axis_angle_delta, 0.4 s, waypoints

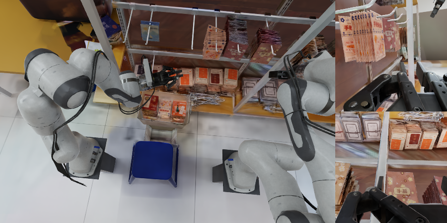R 348 -498 854, 49 2 -87, -3 100 0, 88. L 409 -54 713, 27 -95 17, -95 -29 -9, 23. Camera -159 -25 1583, 37 2 -93, 9 -100 1

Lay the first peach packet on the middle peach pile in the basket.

left position: 6.3 -7.9 -0.7; rotation: -0.62 0.76 -0.21 9.2
